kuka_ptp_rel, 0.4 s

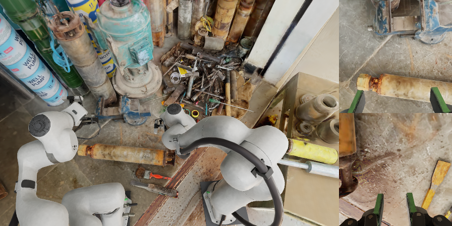R joints 38 -5 -3 -152 0 147 -48, 346 -66 124, 0 1 -100, 100 -9 -1, 30. L joints 5 -63 7 -160 2 127 11, 351 365 403, 48 0 -87, 0 -100 -1, 86. Camera -85 -25 1213, 48 -2 -88, -8 -100 -2

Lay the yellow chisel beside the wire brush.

R: PTP_REL {A1 -3.16, A2 7.34, A3 -2.29, A4 5.54, A5 2.38, A6 1.91, A7 -9.66}
R: GRIP(29.7)
